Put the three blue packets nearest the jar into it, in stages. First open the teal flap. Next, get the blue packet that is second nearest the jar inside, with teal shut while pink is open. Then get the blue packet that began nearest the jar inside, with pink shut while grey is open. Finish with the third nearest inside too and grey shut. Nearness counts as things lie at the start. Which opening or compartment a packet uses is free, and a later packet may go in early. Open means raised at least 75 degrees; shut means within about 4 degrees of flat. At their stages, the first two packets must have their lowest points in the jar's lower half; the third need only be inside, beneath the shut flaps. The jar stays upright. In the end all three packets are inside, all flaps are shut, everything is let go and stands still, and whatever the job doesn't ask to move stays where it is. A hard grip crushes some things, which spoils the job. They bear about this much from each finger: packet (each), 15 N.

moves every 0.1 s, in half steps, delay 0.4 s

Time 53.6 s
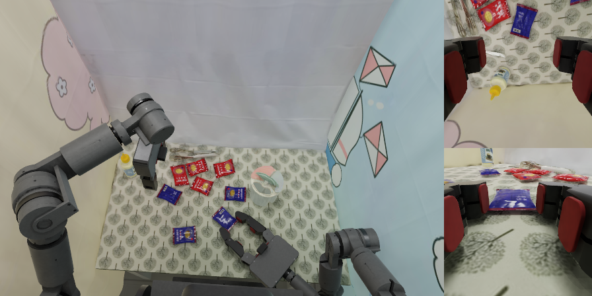C561 R510813328429514569570501571075e592743293 L439752361488599508481506402106e405643300

R500504500498500500492
R500502500498500500492
R500500498500500500492
R500500500500500500495
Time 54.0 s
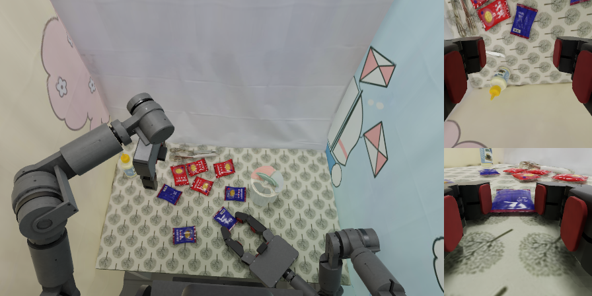C561 R510813328430514570570501571059e592743292 L439752361488599508481506402106e405643300

R502502500498500500495
R500500500500500500506
hold
hold
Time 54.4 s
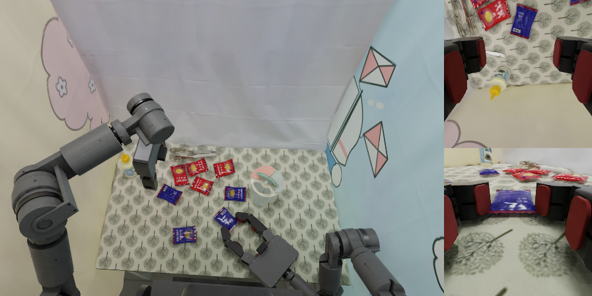C561 R510813328430514570570501571051e591743293 L439752361488599508481506402106e405643300

hold
hold
R500478500
R502458500
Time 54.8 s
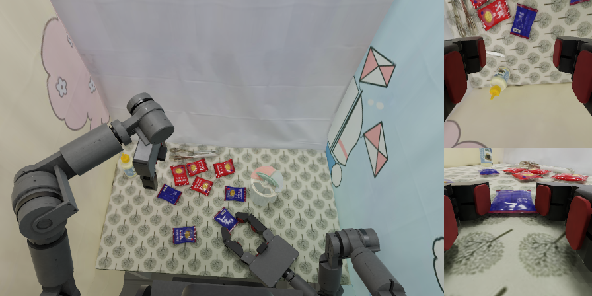C561 R510813328430514569570501571050e591742293 L439752361488599508481506402106e405643300

R500470498
R498486502
R498496500
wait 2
R500484502509496489500
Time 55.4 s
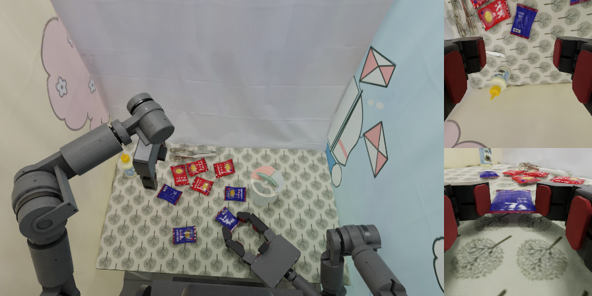C561 R511810327430516570571501571050e591739295 L439752361488599508481506402106e405643300

R500472502521492477500
R498468506524490472500
R498472506524490472500
R498474508524488472500
R499474510524488472500e497452520
R501476514522488473500e503452520
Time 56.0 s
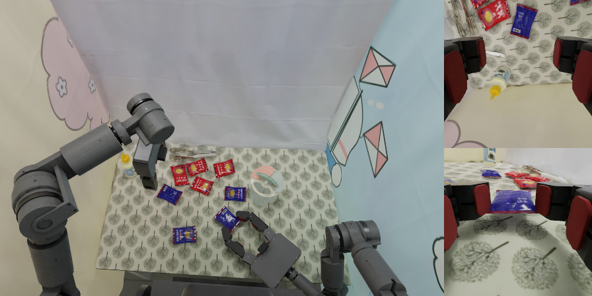C561 R511806327429518568567487573050e590735297 L439752361488599508481506402106e405643300

R499478514522488473500
R499480518524488472506
R499484518522486475500
R501484520520484475500e503438516
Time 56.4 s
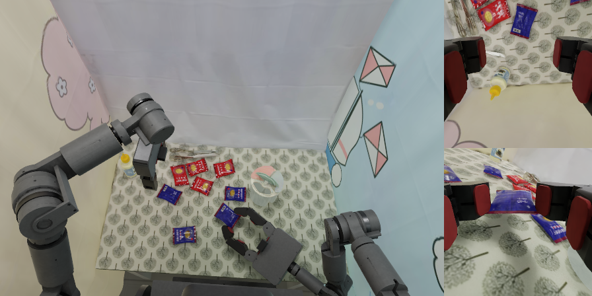C561 R510800329427520565555460574049e587726301 L439752361488599508481506402106e405643300

R503484524522484473500e509430515
R505482524520482473500
R508480526520482473500
R514476527518480473500
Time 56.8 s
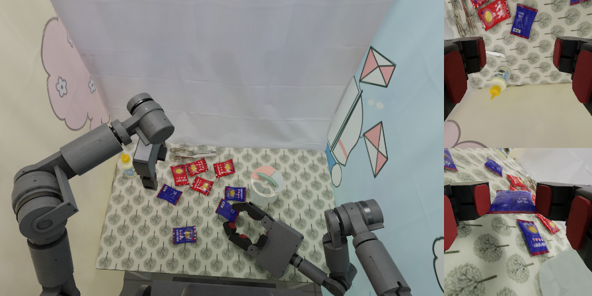C561 R510797333425524562538439570049e584714304 L439752361488599508481506402106e405643300

R518472527514478473500e512392497
R528458524512476473500e521372487
R535450520510476473500
R543440517506476470500
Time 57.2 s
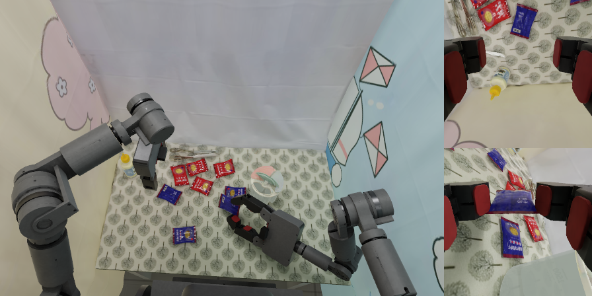C561 R512793338423531556515424563049e584697305 L439752361488599508481506402106e405643300

R547432513504478468500e492350428
R553432511500480466500e492358410
R553428509498482466500
R548438505498486464500
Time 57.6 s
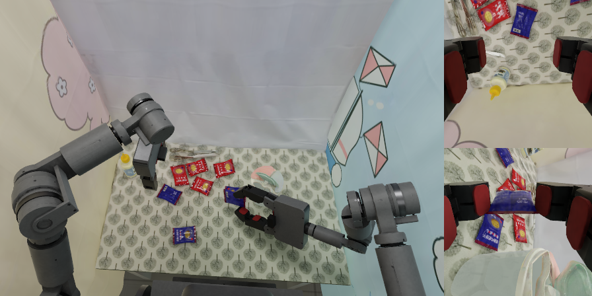C561 R518784342422543545488418557048e584672300 L439752361488599508481506402106e405643300

R547442507496488462500e458430400
R541454510494492462500e467452416
R539460514496492462500
R533470510494494462500
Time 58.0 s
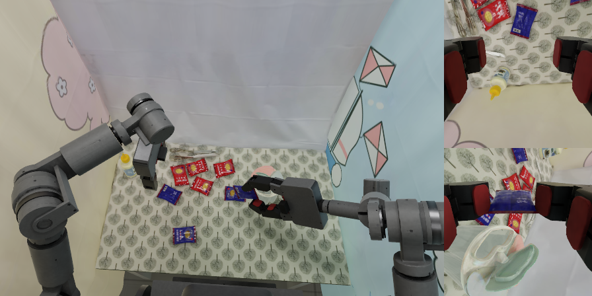C561 R528770344429561534461425554048e578646282 L439752361488599508481506402106e405643300

R526476506492496462500
R518488505492498472500e485498483
R510496503495498482500e502494494
R508498503497498486506
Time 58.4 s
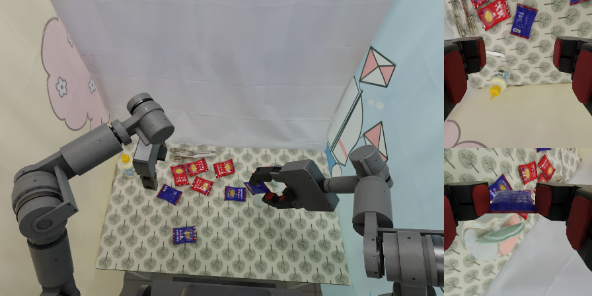C561 R536760347447580527439441554048e568637265 L439752361488599508481506402106e405643300

R506498504497498488500
R504498502497500490500e506496502
R504500500495500490500e512492503
R506498502498500492500
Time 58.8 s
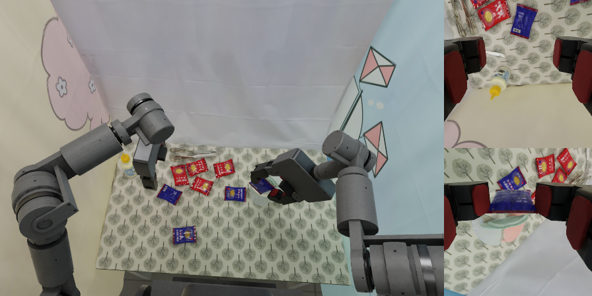C561 R539757348462590523429456555048e563637261 L439752361488599508481506402106e405643300

R504498504498500492500
R504502502495500488500
R504502500495500488500e507500510
R504502500495498488500e509498509
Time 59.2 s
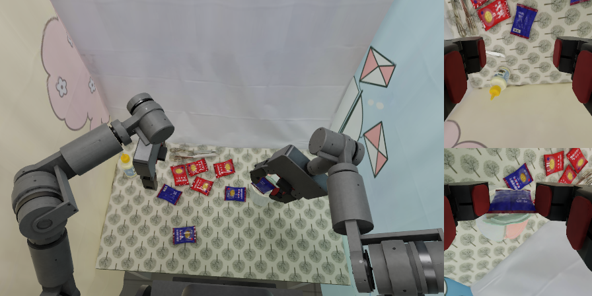C561 R540757348468593520425462555047e563637261 L439752361488599508481506402106e405643300

R506502504497500488500
R504502502497500488500
R504504502495500486500e497512518
R502504502493500486500
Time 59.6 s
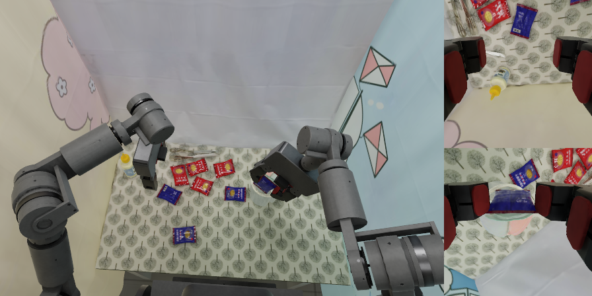C561 R541757349476595518423470556047e562639263 L439752361488599508481506402106e405643300

R504506500493500486500
R502504498498500492500
R504502500
hold
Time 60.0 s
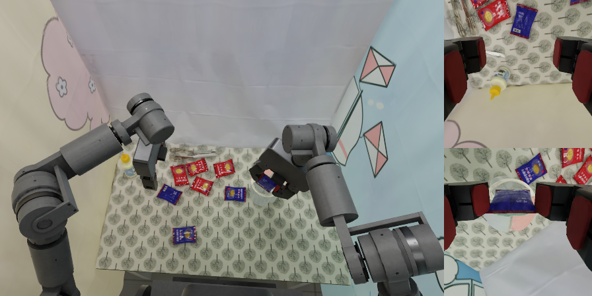C561 R542757350484598515421478557047e562640266 L439752361488599508481506402106e405643300

hold
hold
hold
R506508506498498504500
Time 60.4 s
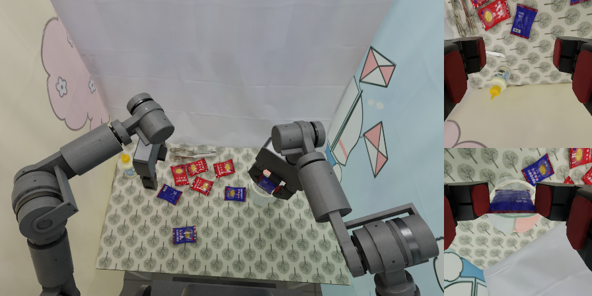C561 R542758349489599513420484557047e562642269 L439752361488599508481506402106e405643300

R513514513497496510500
R515516519497494512500
R511512511497496508500
R502514502
R498518500e484512501
R494524500e480514499
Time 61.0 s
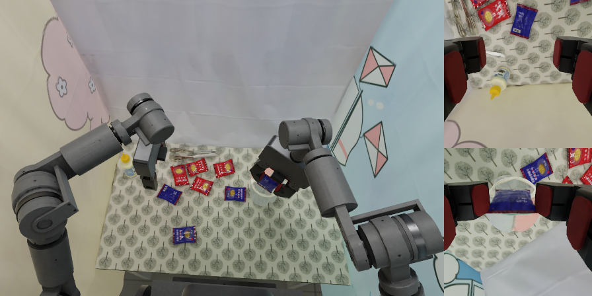C561 R544760351485598512419481556047e565642271 L439752361488599508481506402106e405643300

R490526501
R492528498
R492528498
R494524500
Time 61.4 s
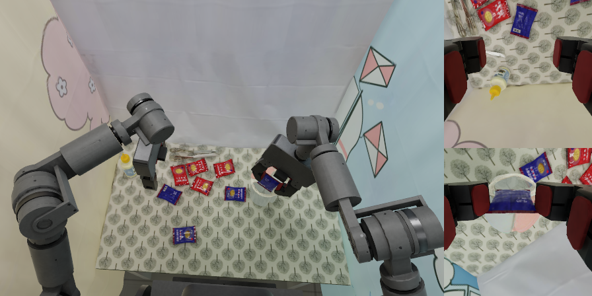C561 R545763353482598511419479555047e567644274 L439752361488599508481506402106e405643300

R494524500
R492526498
R492528498
R492528500
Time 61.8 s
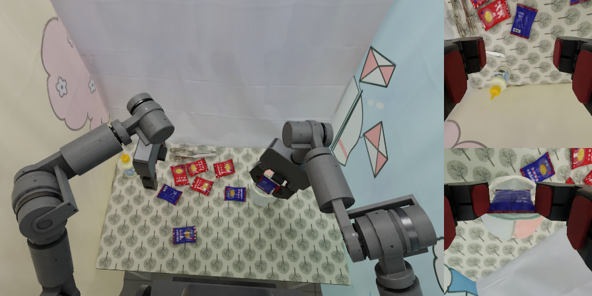C561 R543768353482598511419479555047e565646275 L439752361488599508481506402106e405643300

R494526498
R496514498500500500539
R498504500500500500539
R500498500500500500521
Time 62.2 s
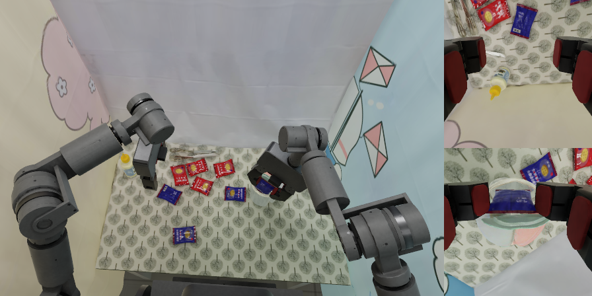C561 R542774353482598511419479555047e563647276 L439752361488599508481506402106e405643300

R500496500
R500492500
R500490500
R504466498500500500509
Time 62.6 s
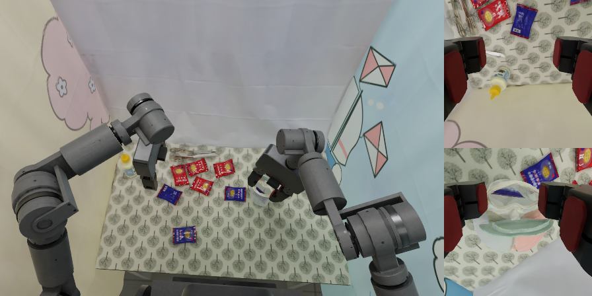C561 R541776352482598510419479555081e563648276 L439752361488599508481506402106e405643300

R504440496500500500515
R504430498500500500515
R506432496500500500516
R504464498
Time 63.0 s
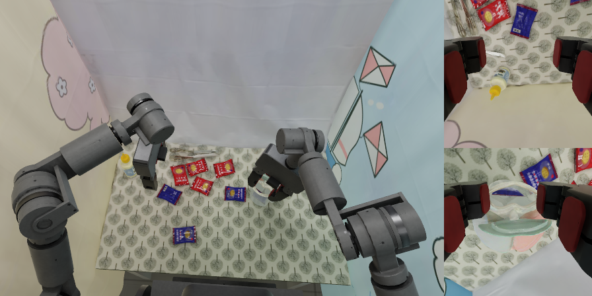C561 R541775352482598510419480555085e563648276 L439752361488599508481506402106e405643300

R502490500
hold
hold
hold
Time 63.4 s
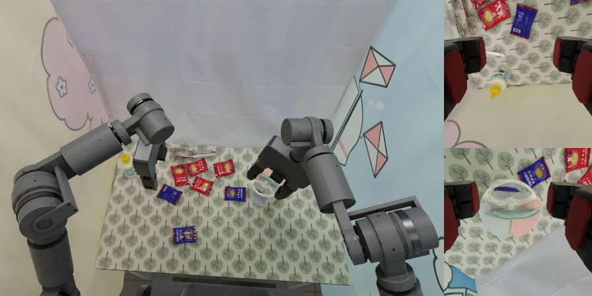C561 R542761352482598511419479555106e565644274 L439752361488599508481506402106e405643300

R505502510500500500460
R509506521500500500460
R510508525500500500460
R512508525500500500460
R511508523500500500484
R511508523500500500471
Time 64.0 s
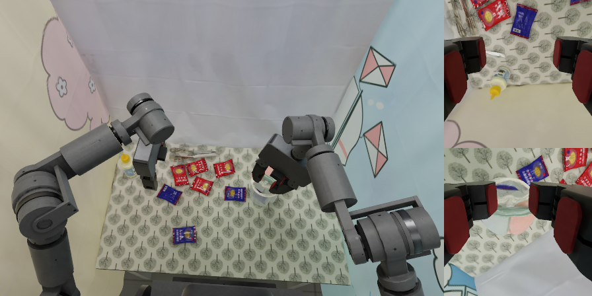C561 R542761353482598511419479555062e565645274 L439752361488599508481506402106e405643300

R511508523
R509506519
R511504519e501522518
R515504521e503524522
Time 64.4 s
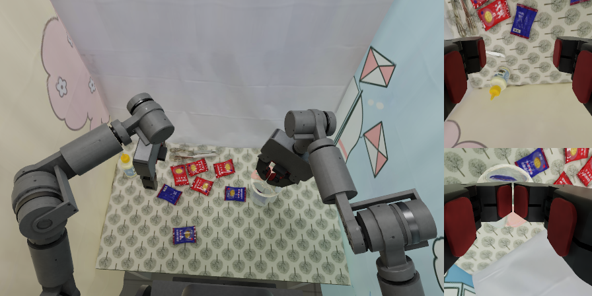C561 R544762359482598511419479554003e568648279 L439752361488599508481506402106e405643300

R515506521
R513504521
R513504519
R513510517
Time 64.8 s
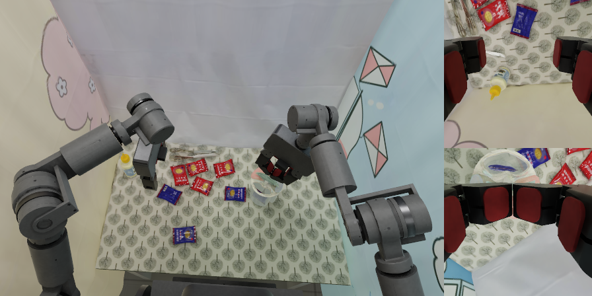C561 R548763364483598511419479555001e569652284 L439752361488599508481506402106e405643300

R513516517
R513516515
R509520509
R504526504
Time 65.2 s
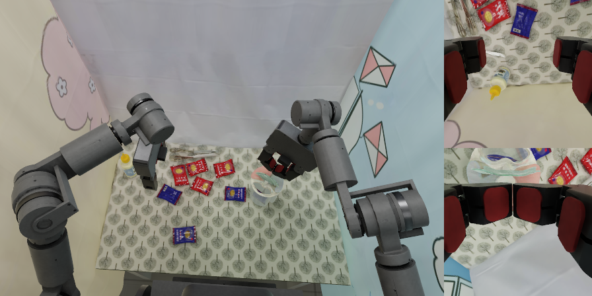C561 R550764368482598511419479554001e572656288 L439752361488599508481506402106e405643300

R502530502
R500518502
R496514494
R491520489
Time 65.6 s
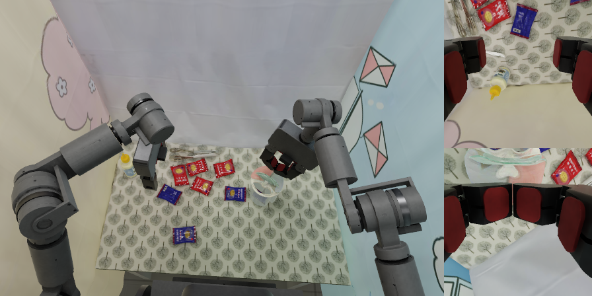C561 R552768370482598511419479555001e574659291 L439752361488599508481506402106e405643300

R491520489e481500491
R489510487
R483504481498500502499
R483506479
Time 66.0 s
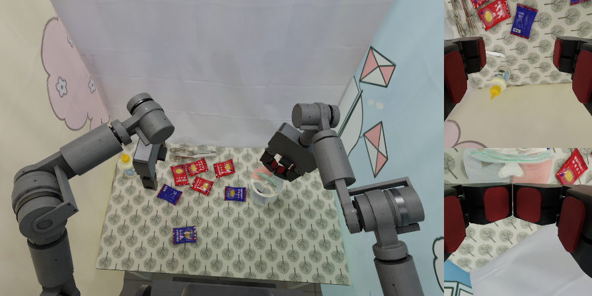C561 R552773370482598510419480555001e573659291 L439752361488599508481506402106e405643300

R489504483
R489504483498500500499
R485506481496500502499
R483508479
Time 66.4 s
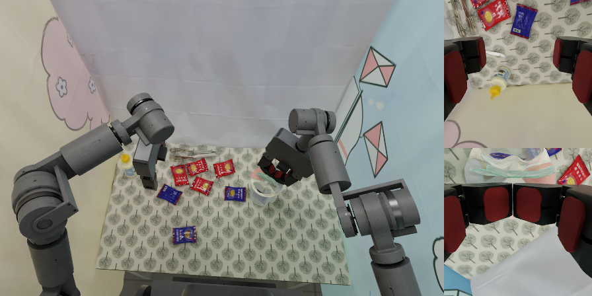C561 R550776366482598510419480556001e570658289 L439752361488599508481506402106e405643300

R483504479
R481502479
R481502481e499484490
R483502483498500502499e503484492
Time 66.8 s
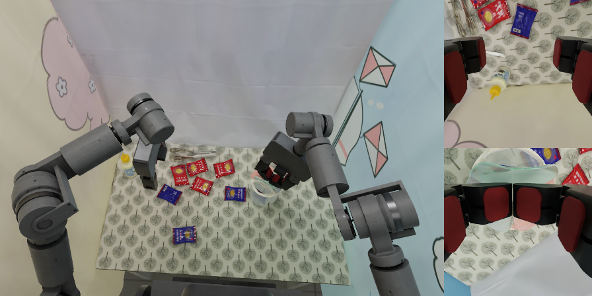C561 R547777362481598508420480556001e568657287 L439752361488599508481506402106e405643300

R489502489
R489502487
R487502485
R487502487
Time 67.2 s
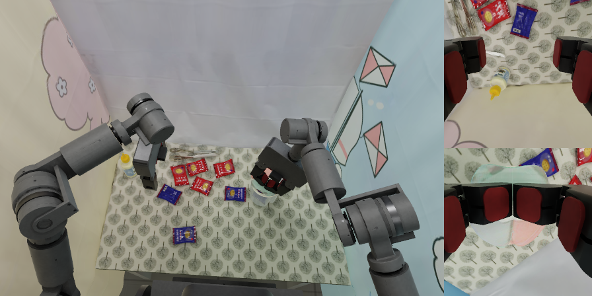C561 R542778357480598507419480556001e565654283 L439752361488599508481506402106e405643300

R489500491
R489500491
R489502491
R492502493e508492500
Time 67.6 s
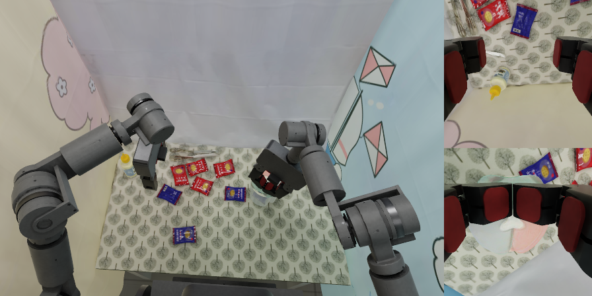C561 R541778354480598507420480556001e564653282 L439752361488599508481506402106e405643300

R494500494e510492501
R492500493
R498500496
R498502498
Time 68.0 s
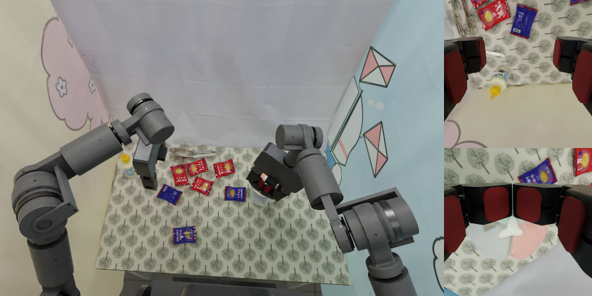C561 R538779352480598506420480556001e563652280 L439752361488599508481506402106e405643300

R496504498498500500499
R496504496
R498504496
R498504496498500502499
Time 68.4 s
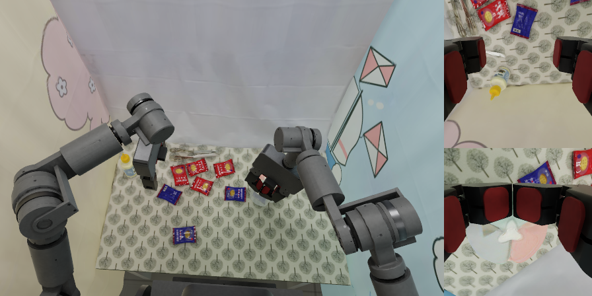C561 R537779351480598507420480556001e564651279 L439752361488599508481506402106e405643300

R498504496
R498504496
R498502498
R498502496
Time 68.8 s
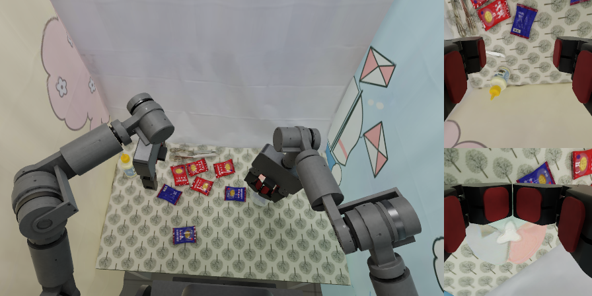C561 R536779351480598506420480556001e564651280 L439752361488599508481506402106e405643300

R498502498
R498504498
R498504498
R498504498
